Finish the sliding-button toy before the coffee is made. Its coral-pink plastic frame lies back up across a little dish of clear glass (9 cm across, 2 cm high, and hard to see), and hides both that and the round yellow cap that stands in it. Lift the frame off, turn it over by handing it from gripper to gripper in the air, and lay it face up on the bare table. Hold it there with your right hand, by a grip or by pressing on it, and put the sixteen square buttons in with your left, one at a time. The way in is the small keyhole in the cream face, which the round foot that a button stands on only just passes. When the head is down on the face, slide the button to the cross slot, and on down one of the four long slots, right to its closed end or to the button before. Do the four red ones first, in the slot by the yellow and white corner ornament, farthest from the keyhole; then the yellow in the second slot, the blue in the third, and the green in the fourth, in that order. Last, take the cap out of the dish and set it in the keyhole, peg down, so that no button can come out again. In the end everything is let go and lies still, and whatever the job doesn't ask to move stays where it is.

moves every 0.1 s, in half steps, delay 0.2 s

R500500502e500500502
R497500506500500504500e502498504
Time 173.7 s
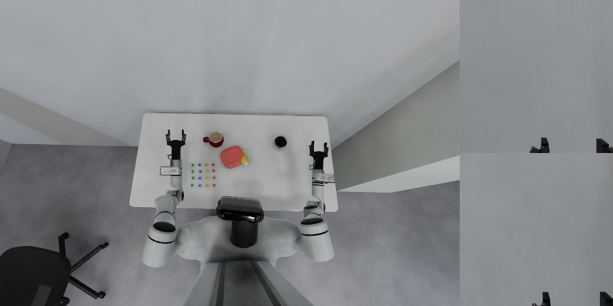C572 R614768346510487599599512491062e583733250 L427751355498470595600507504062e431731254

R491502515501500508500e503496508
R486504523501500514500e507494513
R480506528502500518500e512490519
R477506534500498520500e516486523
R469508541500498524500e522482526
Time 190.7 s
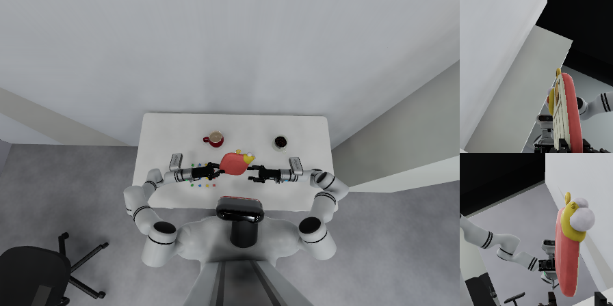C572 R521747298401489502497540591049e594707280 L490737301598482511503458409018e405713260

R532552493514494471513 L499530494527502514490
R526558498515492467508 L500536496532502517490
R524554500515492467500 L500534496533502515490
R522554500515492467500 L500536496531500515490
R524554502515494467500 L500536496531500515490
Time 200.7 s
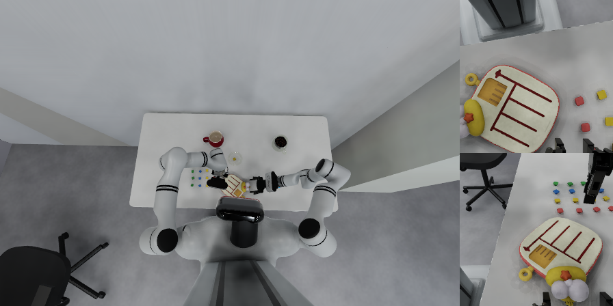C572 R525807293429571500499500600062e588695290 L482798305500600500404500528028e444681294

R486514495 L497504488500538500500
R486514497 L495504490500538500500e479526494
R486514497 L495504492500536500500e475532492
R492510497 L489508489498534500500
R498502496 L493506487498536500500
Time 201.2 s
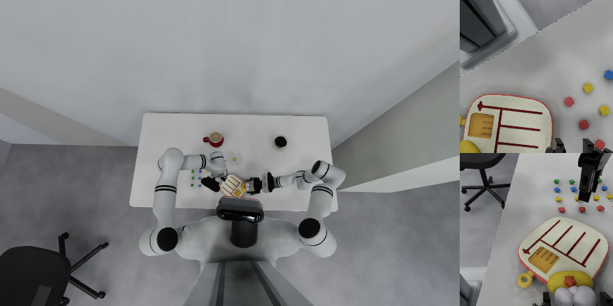C572 R521810293430571500500500600062e586698290 L481799303500600501419499559028e441684293

L495504490500536500500
L495504492500536500500e483524493
L495504494500536500500e479530490
L491508489500536502500
L495506486500536500500
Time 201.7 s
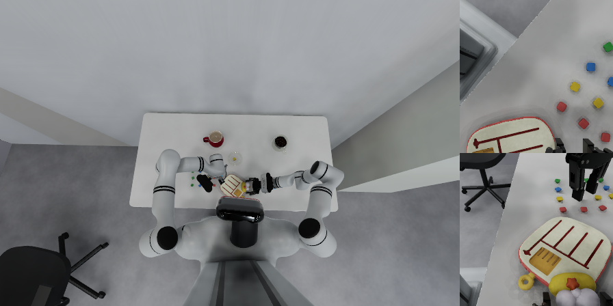C572 R520811292429571500500500600062e585699290 L480800301500600500444500583028e438688292

L495504490500536500500
L493502493500536500500e483520491
L494502495500536500500e481524490
L493508489498536500500
L497506488500536500500
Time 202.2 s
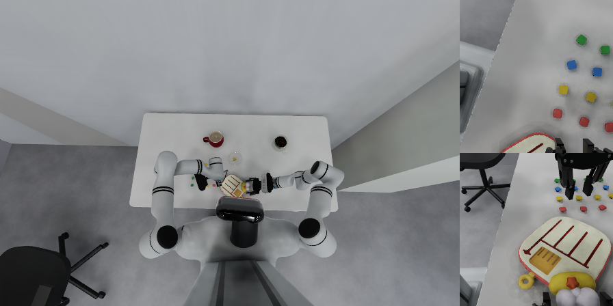C572 R521811292429571500500500600062e586699290 L479801299500600500476500597028e436691291

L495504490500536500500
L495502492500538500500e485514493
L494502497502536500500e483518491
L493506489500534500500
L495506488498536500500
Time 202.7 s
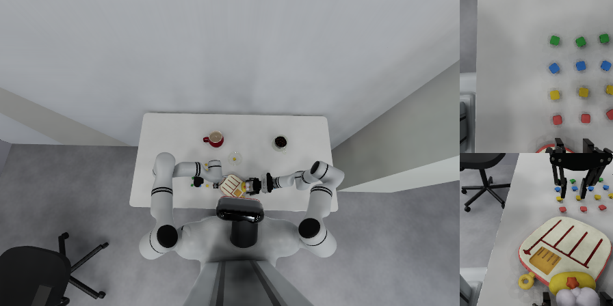C572 R521811292429571500500500600062e586699290 L478802296500600500514500599028e434694290

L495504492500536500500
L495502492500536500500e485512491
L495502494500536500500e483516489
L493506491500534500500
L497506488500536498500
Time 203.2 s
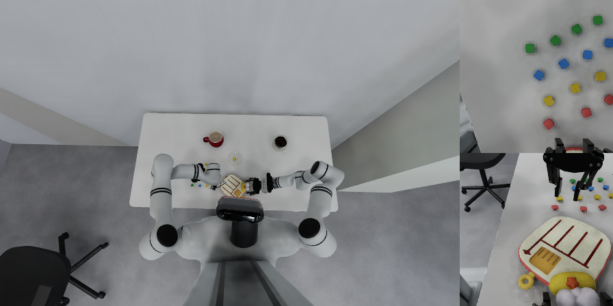C572 R521811292429571500500500600062e586699290 L477803294500600500544500590028e432695289

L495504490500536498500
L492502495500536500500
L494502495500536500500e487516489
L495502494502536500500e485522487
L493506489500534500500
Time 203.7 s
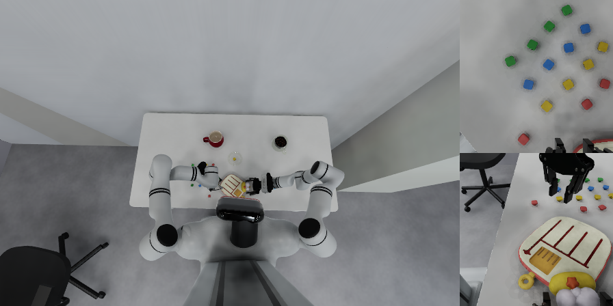C572 R521811292429571500500500600062e586699290 L476803293500600500572500569028e430696288

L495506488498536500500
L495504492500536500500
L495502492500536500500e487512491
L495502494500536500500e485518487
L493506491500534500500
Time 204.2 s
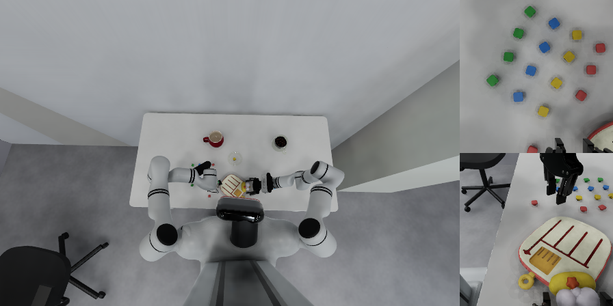C572 R521811292429571500500500600062e586699290 L475805290500600500592500540028e428697287

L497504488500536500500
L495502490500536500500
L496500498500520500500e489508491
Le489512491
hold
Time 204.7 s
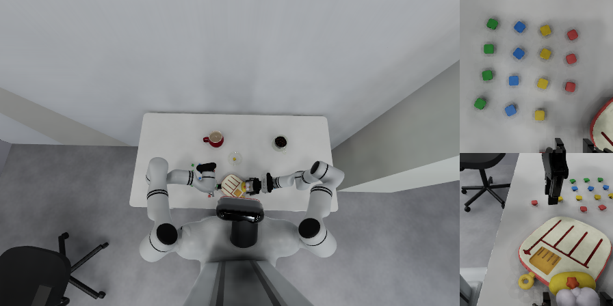C572 R521811292429571500500500600062e586699290 L474805288500600500599500512028e426699286

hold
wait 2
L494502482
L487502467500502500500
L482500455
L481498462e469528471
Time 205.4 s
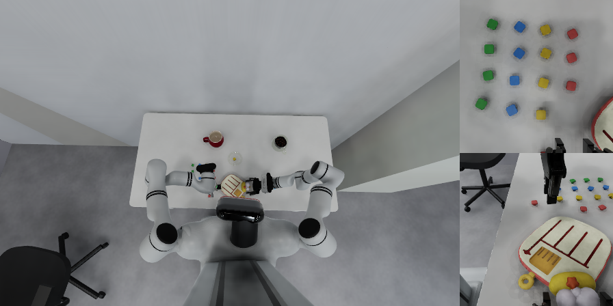C572 R521811292429571500500500600062e586699290 L473806284500600499599500512028e424701284

L485498467e471534466
L489500471
L496500482
L495500486
L493500487502502500500e486520477
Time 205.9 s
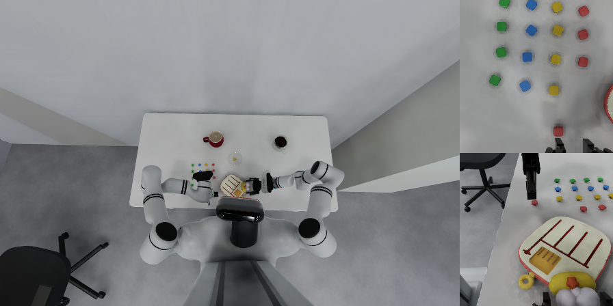C572 R521811292429571500500500600062e586699290 L470806277500600499599500511028e419706279

L493500485e484524473
L496500482
L499498484
L497500486
L495500490e490516479
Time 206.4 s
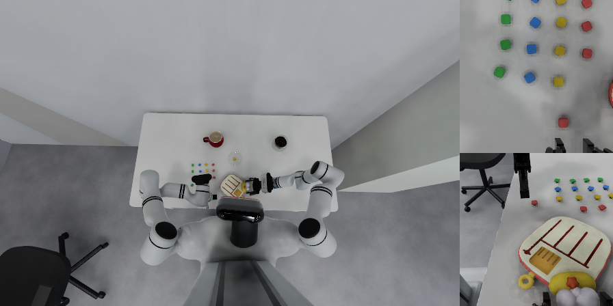C572 R521811292429571500500500600062e586699290 L468805273500600500599500510028e417710275

L498500496e492514483
hold
hold
hold
hold
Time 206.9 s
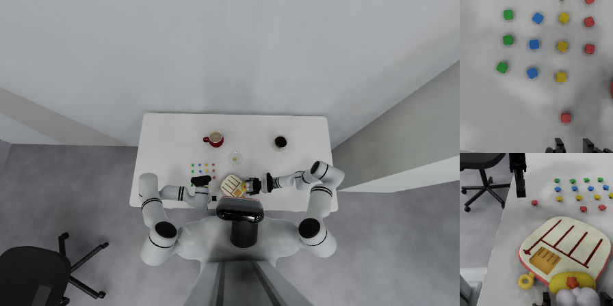C572 R521811292429571500500500600062e586699290 L468806272500600500599500510028e416711273

R500502500500500500485 L499508512
R500502500500500500485 L496516524500496500500
R498500500500500500490 L494512523
R498500500500500500494 L495514516
R498500500500500500494 L497518514500498500500e497512486
R498500500500500500494 L497518514e497516484
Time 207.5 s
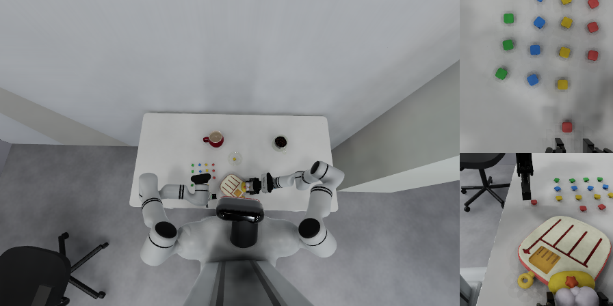C572 R521811292429571500500500600053e586699290 L467808276500600500599500512028e416712272

R498500500500500500504 L499514508
L499512510500498500500
L499506506
L500508502
L500512502
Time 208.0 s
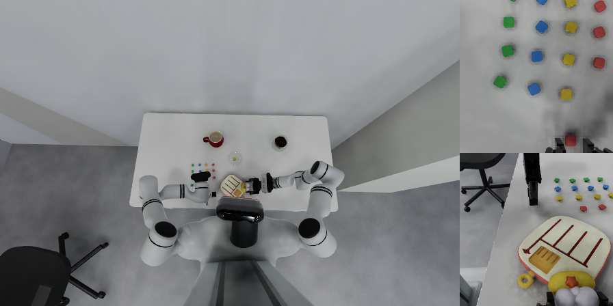C572 R521811292429571500500500600053e586699290 L467812278500600500599500513028e416714270

L500516502
L500510500e499514484
Le497510486
hold
hold
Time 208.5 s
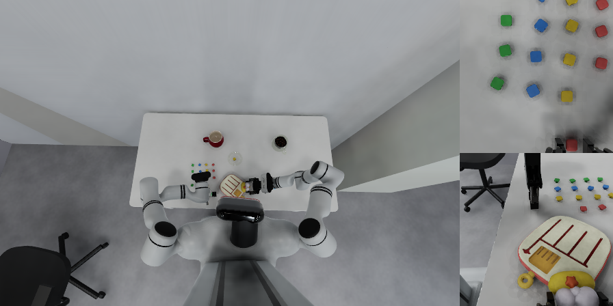C572 R521811292429571500500500600053e586699290 L467814279500600500599500513028e417715269

hold
L498500500500498500480
L498500500500498500480
L498500500500500500489
hold
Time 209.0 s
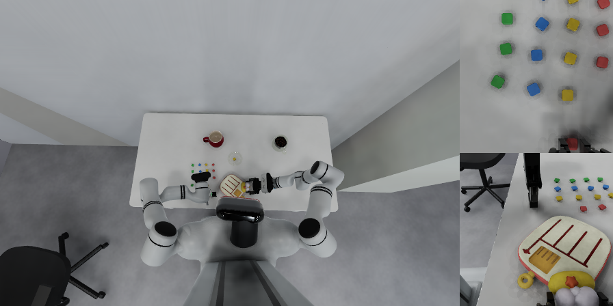C572 R521811292429571500500500600053e586699290 L467814278500600500599500514013e417715269

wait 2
L500476502
L504450500500498500490
L528452500500484500490
L550466498500470498490
L572484492498468496490
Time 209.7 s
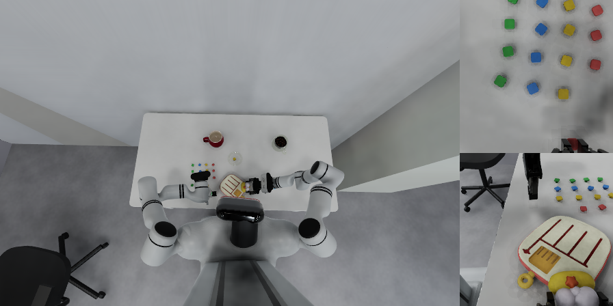C572 R521811292429571500500500600053e586699290 L468807279499600501598501520012e419715270

L573496490498468496490
L572500492500466498490
L572500492500466498490e567514510
L574498492498468496490e565506514
L568498492498470498490
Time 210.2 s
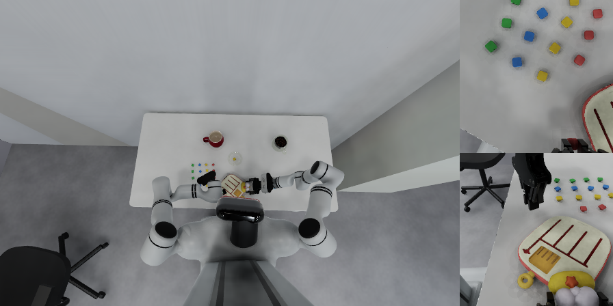C572 R521811292429571500500500600053e586699290 L485805278501600500585499552012e431720271

L543500492500482498490
L538500493500486498490
L536500497500480500490e536488517
L542498494500482498490e538482523
L532498495500490498490
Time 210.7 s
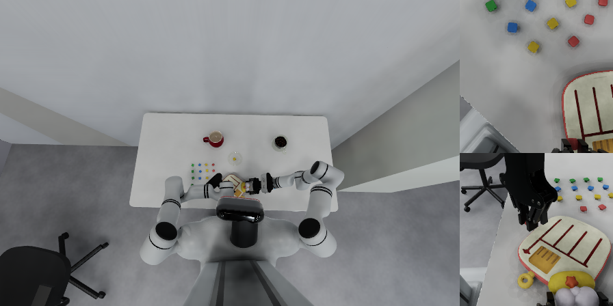C572 R521811292429571500500500600053e586699290 L497805277503600500572498570012e442721272

L522506496500492500490
L518510496498492500490
L518508496500494498490e516484517
L516508497500494498490e514478521
L510508501500496500490
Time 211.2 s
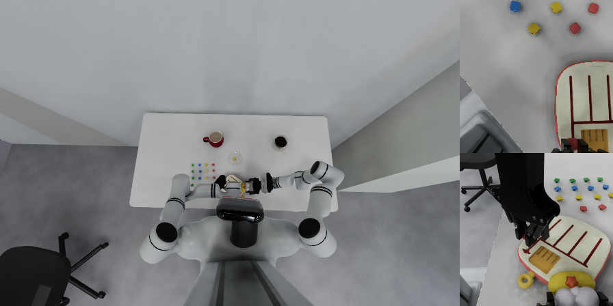C572 R521811292429571500500500600053e586699290 L502806276504600500565497576013e448719274

L508508503500494502490
L512506497
L510502495e507486511
L504500498e503486512
hold
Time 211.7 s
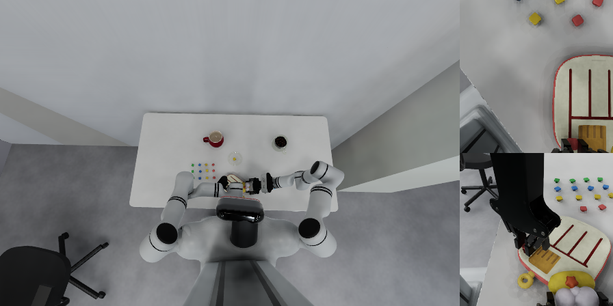C572 R521811292429571500500500600053e586699290 L505808276503600500562498578013e451717277

hold
hold
hold
hold
L500502498
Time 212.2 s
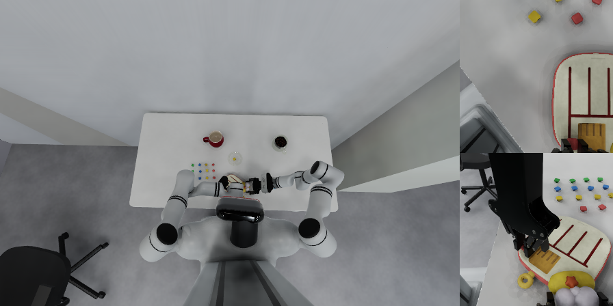C572 R521811292429571500500500600053e586699290 L504808277503600500563498578013e452715278

L500502496
L500504498
L500504498e501484514
L500504498e504478518
L500502504
L500504504
L498506502
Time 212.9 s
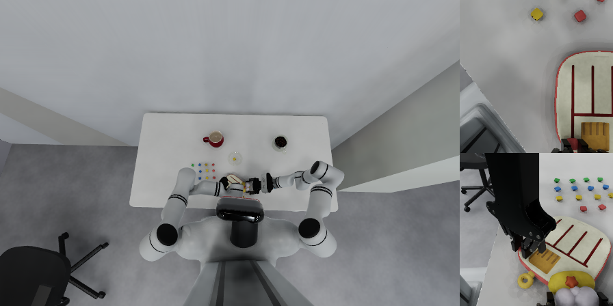C572 R521811292429571500500500600053e586699290 L505809276503600500563498578013e452713280

L500508500e503488508
L500510498e505488510
L500504502
L500502504
hold
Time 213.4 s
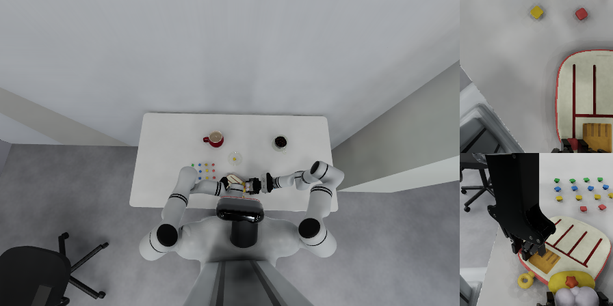C572 R521811292429571500500500600053e586699290 L504810276503600500563498578013e453712281

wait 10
L495500508
L489498513
L482498520
L481500516
L487500509
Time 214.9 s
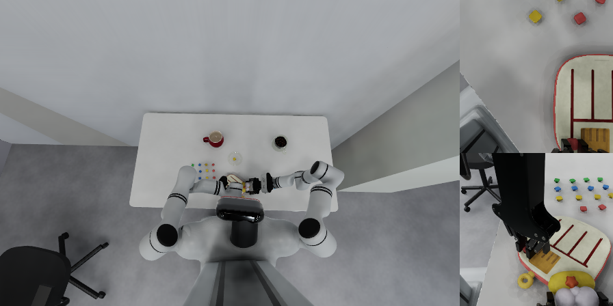C572 R521811292429571500500500600053e586699290 L503810278503600500563498578013e452711281

L489500507
L489500507e489488509
L487500507e489488509
L489498509
L489500507
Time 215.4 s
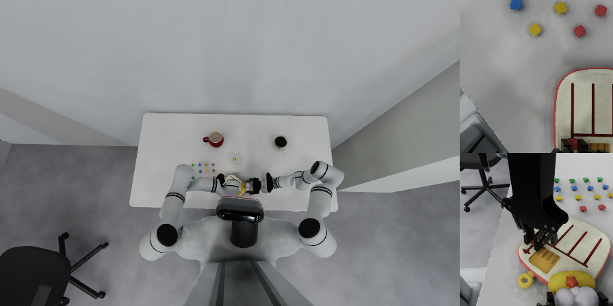C572 R521811293429571500500500600053e586699290 L499810281503600500563498578013e449710283

L492500503
hold
hold
hold
hold
